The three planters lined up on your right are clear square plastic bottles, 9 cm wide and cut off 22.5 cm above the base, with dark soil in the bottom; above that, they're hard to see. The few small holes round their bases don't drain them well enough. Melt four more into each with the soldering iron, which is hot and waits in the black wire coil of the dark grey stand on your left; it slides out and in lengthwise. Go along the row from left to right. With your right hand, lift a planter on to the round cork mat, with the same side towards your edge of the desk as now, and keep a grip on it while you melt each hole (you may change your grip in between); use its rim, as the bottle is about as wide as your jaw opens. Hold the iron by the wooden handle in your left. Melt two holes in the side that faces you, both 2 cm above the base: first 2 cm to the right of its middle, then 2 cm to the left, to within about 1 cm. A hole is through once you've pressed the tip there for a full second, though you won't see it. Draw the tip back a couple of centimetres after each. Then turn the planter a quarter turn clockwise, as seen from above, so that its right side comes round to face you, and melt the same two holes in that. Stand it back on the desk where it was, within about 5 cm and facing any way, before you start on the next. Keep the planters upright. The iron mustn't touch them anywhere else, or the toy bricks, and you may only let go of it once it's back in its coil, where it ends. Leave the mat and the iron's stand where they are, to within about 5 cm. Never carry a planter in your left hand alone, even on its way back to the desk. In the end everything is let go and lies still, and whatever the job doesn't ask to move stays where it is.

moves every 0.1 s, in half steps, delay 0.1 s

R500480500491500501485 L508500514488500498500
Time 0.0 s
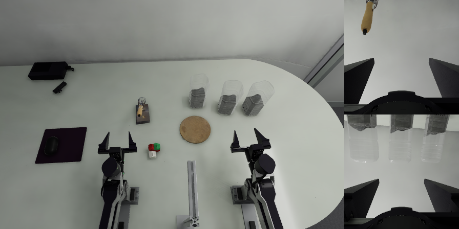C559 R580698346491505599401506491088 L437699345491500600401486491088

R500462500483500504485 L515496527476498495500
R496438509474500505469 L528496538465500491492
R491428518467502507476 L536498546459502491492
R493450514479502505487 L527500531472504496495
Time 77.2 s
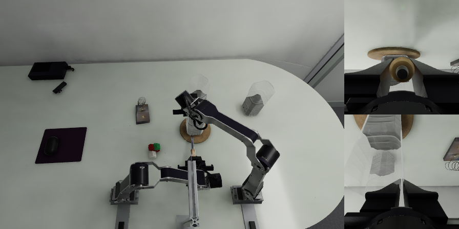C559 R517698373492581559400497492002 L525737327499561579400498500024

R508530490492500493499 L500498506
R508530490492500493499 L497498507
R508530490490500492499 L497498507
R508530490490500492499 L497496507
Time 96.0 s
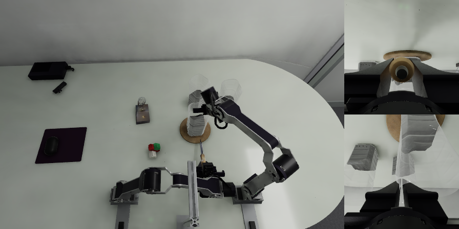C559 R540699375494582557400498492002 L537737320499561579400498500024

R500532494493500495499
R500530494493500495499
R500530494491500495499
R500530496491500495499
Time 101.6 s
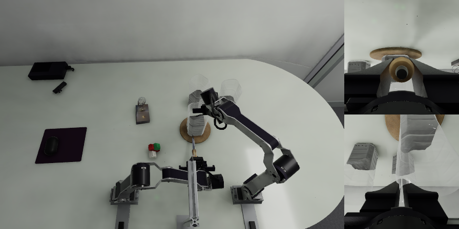C559 R540699375494581559400498493002 L527737327499561579400497500024

R502526490491498495499 L499498508
R502526490491498495499 L500498506
R504526491491498495499 L500498506
R502526490491498495499 L498498506
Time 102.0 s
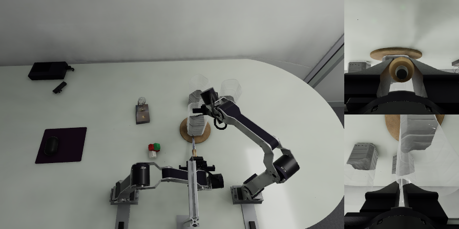C559 R540699375494581559400498493002 L527737327499562579400497501024

R502526490491498495499 L498498506
R502526490491498495499 L500498506
R502526490491498495499 L500498506
R502526490491498495499 L498498506
R502526490491498495499 L498500506
R502526490491498495499 L498498506
R502526490491498495499 L500498506
R504526491491498495499 L500498504
R502526490491498495499 L499500504
R502526490491498495499 L498500506
R502526490491498495499 L498498506
R503520493493498495499 L500498483
R501514496495498496499 L503496463
R501510498498498495499 L524498453
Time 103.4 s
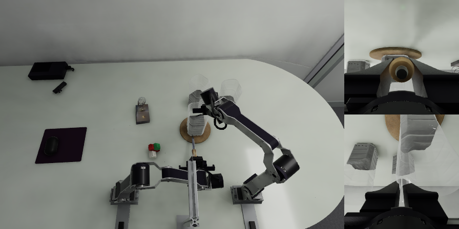C559 R540699375494581559400498493002 L526737326498561579400498499024

R502506501 L548502452
R502506501500498496540 L558508470
R502506501500498496540 L559510486
R505484491500492496532 L540510491
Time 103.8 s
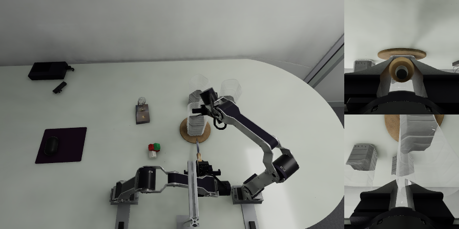C559 R539699375494581558400498493022 L534736321499561579400499499024

R507458486500486496512 L516508491
R508436479503476499500 L502506490
R505426481506472500500 L501504492
R511448487504482500500 L501502492
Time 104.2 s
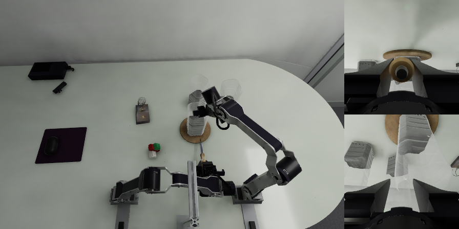C559 R538694371487583555402499479044 L537737321499561579400499499024

R507466492505478498500 L502502490
R505476491503468497500 L501502492
R505484491503464499500 L502502494
R507490494503464497500
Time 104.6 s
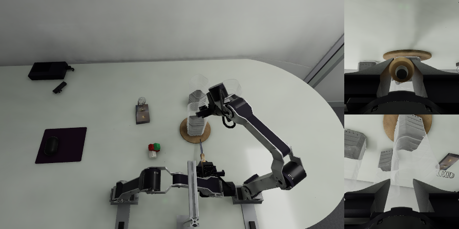C559 R537688368475582552409498459044 L537737321499561579400498500024

R506494496503462497500
R503498497503462497500
R506498496503464497500
R504498495501464498500
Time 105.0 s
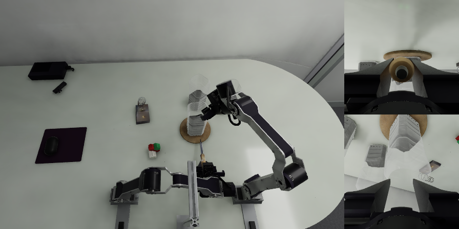C559 R536687366460581543427499432044 L537737320499561579400498500024

R504500495501464498500
R503500499501464496500
R503502499501462496500
R503500499501462496500
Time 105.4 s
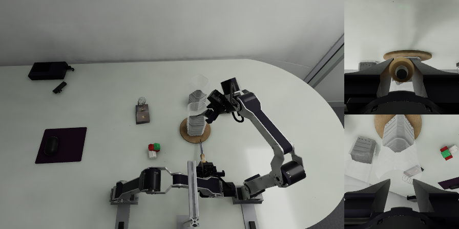C559 R535688365451581531445499416044 L537737320499561579400498500024

R503500499501464496500
R501500498501464498500
R503500499501464498500
R503500499501462496500
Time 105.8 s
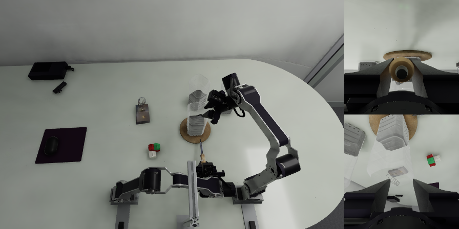C559 R534688363444581516471499404044 L537737320499561579400498500024

R503500499503462497500
R501500498503462499500
R503500499501466498500
R502500501501470498500
